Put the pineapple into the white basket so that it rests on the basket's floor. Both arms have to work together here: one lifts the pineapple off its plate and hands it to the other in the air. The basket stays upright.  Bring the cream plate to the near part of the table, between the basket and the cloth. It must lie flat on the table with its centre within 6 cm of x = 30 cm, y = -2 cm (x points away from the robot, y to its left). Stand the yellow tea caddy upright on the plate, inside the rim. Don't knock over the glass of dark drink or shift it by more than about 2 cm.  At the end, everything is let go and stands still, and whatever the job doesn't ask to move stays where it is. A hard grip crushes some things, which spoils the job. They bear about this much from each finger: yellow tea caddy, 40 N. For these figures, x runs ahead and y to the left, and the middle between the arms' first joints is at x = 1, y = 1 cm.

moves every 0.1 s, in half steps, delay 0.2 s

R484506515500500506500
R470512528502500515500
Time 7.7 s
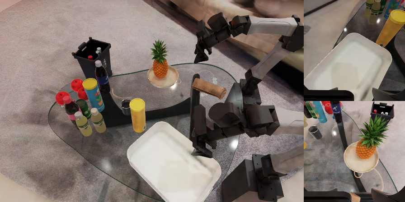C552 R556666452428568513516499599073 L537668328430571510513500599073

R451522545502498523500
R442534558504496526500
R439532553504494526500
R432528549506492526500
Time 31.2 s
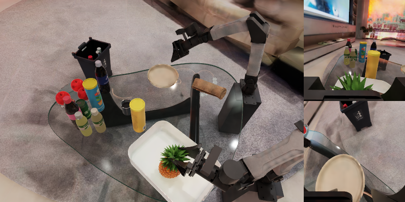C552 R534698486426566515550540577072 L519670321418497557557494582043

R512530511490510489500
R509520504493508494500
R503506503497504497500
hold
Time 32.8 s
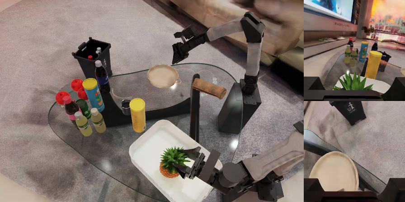C552 R535706488432572514558541571043 L518671319416498555554485583043

R479504503504498507500 L492496490508506502490
R479504503504498507500 L494496492507506504490
R479506503503498505500 L496496493507504504490
R482508499 L495496495505504505490
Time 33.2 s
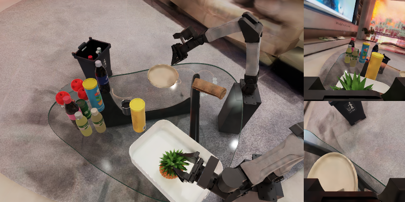C552 R534708489432572514558541571043 L517671316416497554554480582043

R482510499 L497494497500504506490
R483508502 L498494501499504506490
R483506502503500505500 L498494501499504506490
R483508502503500505500 L498494501498504508490
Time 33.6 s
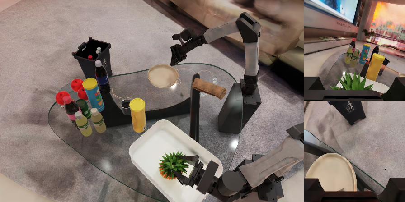C552 R533711489432572514558541571043 L517671314416496554553476581043

R484508500504500507500 L498494501498504508490
R485508500502498507500 L498494501496504507490
R488512499 L498494501497502505490
R493520496 L496494499497500505490
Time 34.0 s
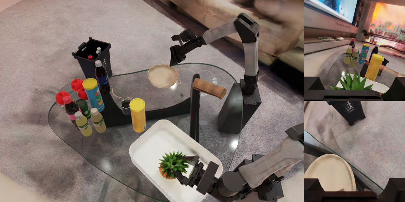C552 R532712490431571515558541571043 L517671315417495555555476580043

R494524492 L496494499
R496524493 L496494499
R498524491 L497494497
R501526490 L497496497
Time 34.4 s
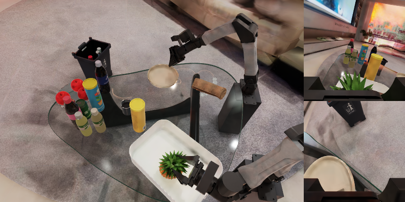C552 R531713491431570516558541571043 L517671315417495556555477580043

R503528488 L497496497
R503528488 L497496497
R503528488 L497496497
R503532486 L499496498
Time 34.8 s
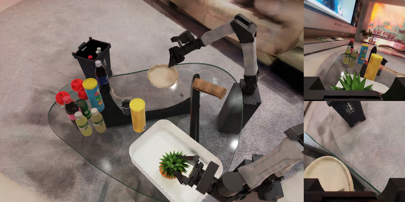C552 R530715491430569516557541571043 L517671315417494556556477580043

R506538485 L498496500
R508542485 L498496500
R500500500500500500500 L500500500500500500490
R500500500
